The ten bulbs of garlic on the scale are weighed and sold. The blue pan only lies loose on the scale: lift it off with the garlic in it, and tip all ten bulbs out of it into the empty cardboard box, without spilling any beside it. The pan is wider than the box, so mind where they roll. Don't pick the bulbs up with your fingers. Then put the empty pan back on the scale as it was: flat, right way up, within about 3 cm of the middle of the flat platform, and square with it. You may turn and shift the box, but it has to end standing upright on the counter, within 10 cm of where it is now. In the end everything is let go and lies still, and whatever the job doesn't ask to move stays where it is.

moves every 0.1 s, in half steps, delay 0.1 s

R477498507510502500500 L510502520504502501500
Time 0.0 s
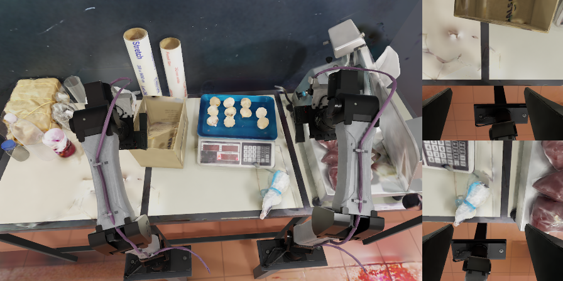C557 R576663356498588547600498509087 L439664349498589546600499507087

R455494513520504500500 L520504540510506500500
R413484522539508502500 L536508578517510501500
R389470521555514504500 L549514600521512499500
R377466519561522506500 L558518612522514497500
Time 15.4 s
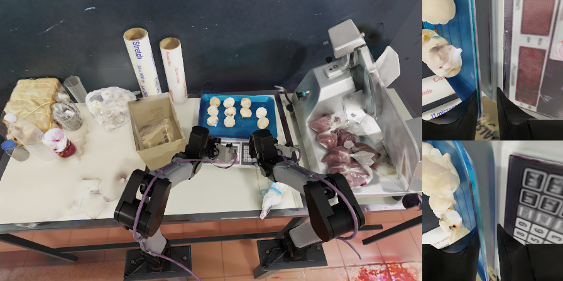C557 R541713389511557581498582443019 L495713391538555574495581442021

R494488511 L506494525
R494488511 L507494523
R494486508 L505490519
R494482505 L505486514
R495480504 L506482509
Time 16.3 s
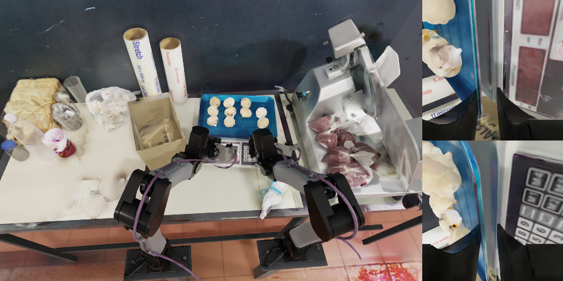C557 R541713389511558581498581442019 L495713391538555574495582442020

R496480499506500502494 L503476502506500499494
R496478499 L503478500
R495482496 L503480500
R495482496 L502482501
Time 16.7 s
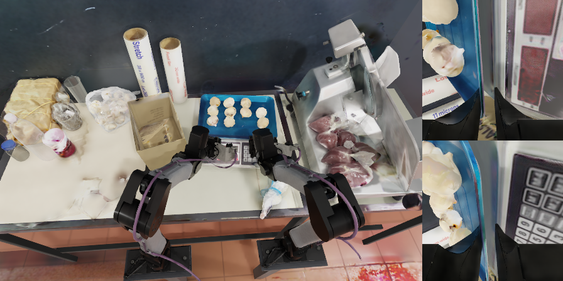C557 R541713389511557581498582442014 L495712391538555575495582443015

R498484499 L500482503
R498488499 L500484503
R500496497 L500486503
L500490503
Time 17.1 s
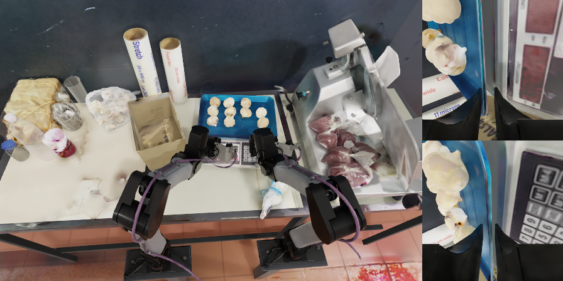C557 R541711389511556582498583444014 L495711391538554575495582443015

L500494503
L500496503
L500496503
R501504498 L500496503
R501504498 L500496503
R501504498 L502496501
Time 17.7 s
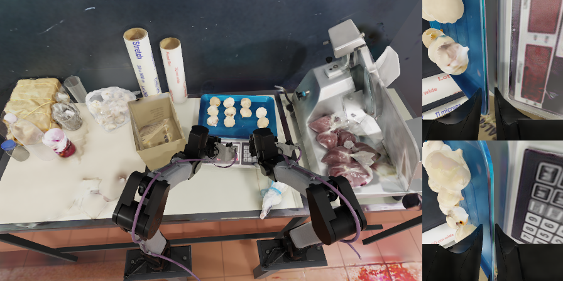C557 R541710389511556582497583444014 L495711391539554575495582444015

R501504498 L502496501
R501504498 L502496501
R501504498 L503496502
L503496502
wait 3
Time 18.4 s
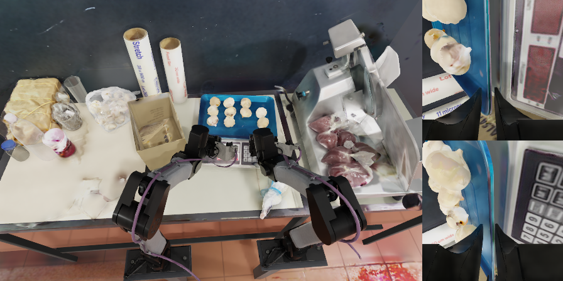C557 R541711389511556582497583444014 L495710391539553575495583444015

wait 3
R500502503 L499504504
R501504506 L500508510
R501504506 L500510510
R500506507 L499518512
R500508510 L498522516
R501508508 L498522516
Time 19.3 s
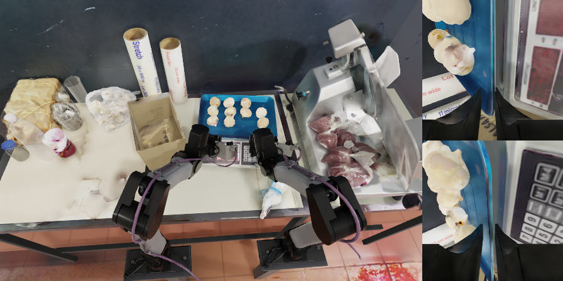C557 R541710389511555583497583445014 L495710392539552576496583445015

R501510508 L497522513
R500512510 L497522513
R500512510 L497520510
R500510507 L497520510
